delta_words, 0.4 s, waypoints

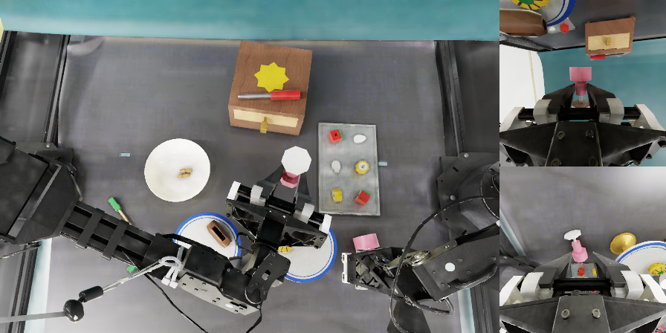R 216 692 27, -2 100 8, -100 -2 5, 39. L 66 595 174, 33 35 88, -94 1 35, 21. Camera 787, -1 96 29, 100 1 0

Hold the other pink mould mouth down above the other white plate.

R right 17 down 33 away 12 tipaway 16 ccw 14 open 1 L left 30 up 3 away 170 ccw 16 close 21
